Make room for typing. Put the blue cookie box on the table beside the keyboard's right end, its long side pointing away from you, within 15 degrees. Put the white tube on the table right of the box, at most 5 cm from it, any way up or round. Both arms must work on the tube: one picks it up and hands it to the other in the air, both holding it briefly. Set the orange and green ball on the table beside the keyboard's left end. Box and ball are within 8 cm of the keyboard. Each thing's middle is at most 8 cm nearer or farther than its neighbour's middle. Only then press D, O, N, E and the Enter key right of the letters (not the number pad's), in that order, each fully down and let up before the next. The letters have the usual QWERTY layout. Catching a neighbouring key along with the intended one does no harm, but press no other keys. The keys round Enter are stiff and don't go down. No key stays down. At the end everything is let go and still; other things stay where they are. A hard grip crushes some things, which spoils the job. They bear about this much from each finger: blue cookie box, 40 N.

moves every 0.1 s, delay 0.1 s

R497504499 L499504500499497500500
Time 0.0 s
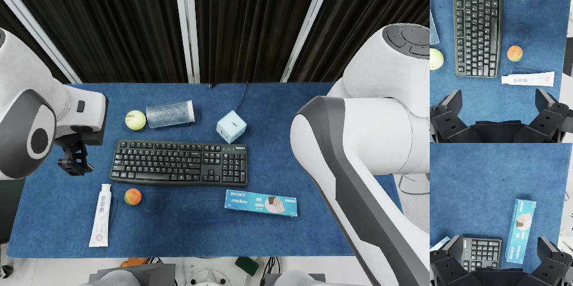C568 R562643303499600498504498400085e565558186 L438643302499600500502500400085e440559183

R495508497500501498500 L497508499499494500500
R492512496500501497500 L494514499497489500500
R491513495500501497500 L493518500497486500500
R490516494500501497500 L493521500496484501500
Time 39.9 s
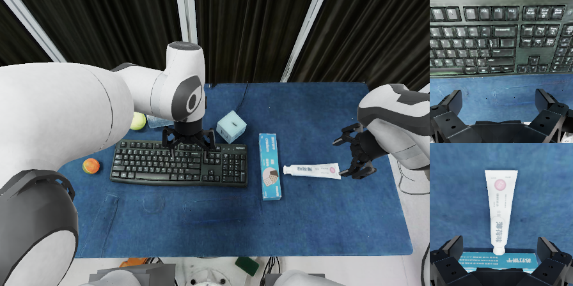C568 R595687314466594498503499400085e572552235 L487689315498590457600500496085e449558254

hold
hold
hold
hold
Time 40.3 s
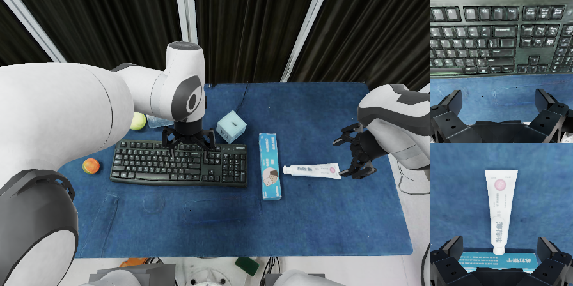C568 R595687314466594498503499400085e572552235 L487689315498590457600500496085e449559254

done
